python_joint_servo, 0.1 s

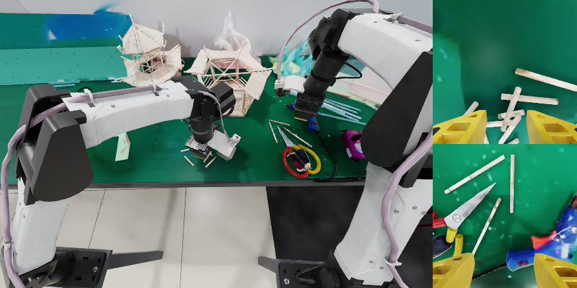R joints 0 127 114 -75 -1 -73, 439 -307 100, 3 3 -100, 96 -29 2, 46. L joints -44 137 113 -64 0 69, 336 -16 20, 2 -2 -100, -92 39 -3, 32. Camera 60 -78 528, 50 5 -86, 5 -100 -3
right.servo_j([0.001, 2.223, 1.990, -1.316, -0.020, -1.277])
right.gripper.move(0.046)
left.servo_j([-0.773, 2.392, 1.966, -1.116, 0.005, 1.196])
left.gripper.move(0.032)

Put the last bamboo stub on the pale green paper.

right.gripper.move(0.047)
left.servo_j([-0.772, 2.400, 1.926, -1.099, 0.000, 1.207])
